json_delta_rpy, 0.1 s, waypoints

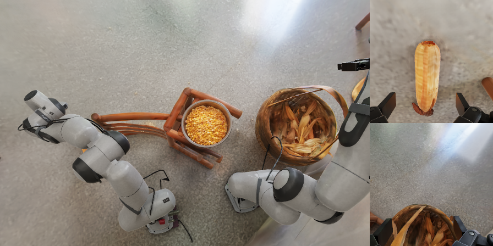R 342 -613 675, 49 -1 -87, -3 -100 0, 88. L 478 617 142, -33 -12 -94, 33 -94 0, 88. Camera 49 72 1412, 27 -6 -96, -22 -98 0

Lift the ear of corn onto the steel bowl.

{"left": {"position": {"x": -9.4, "y": 2.2, "z": -39.3}, "rotation": {"roll": 0.0, "pitch": -0.1, "yaw": 0.1}}}
